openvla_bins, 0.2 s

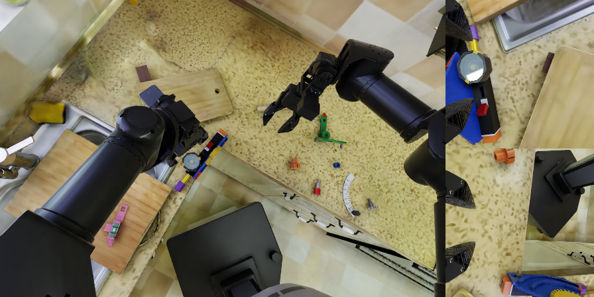R 170 -73 776, -36 53 77, -89 -43 -13, 51. L -106 14 697, -6 29 96, 75 -62 23, 82. Camera 799, 14 -19 -97

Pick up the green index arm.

134 126 130 130 129 127 143 128 128 128 128 128 128 230
